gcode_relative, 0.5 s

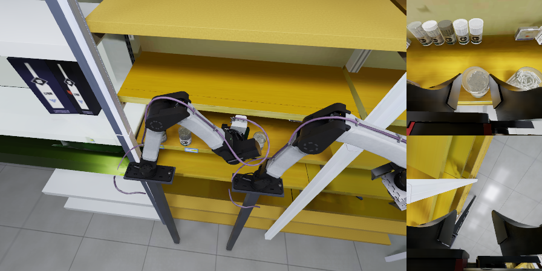R -51 -608 176, 34 -40 -85, -90 -42 -16, 78. L 190 -112 103, 99 -1 -17, -2 -100 -3, 58. Camera -421 -54 841, 61 8 -79, 12 -99 0

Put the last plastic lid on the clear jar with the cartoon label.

T1 G91 G1 X0.0 Y0.0 Z0.0 A0.0 B0.0 C0.0 S78.1
T2 G91 G1 X0.7 Y0.2 Z1.5 A-0.2 B-0.3 C-0.2 S46.6
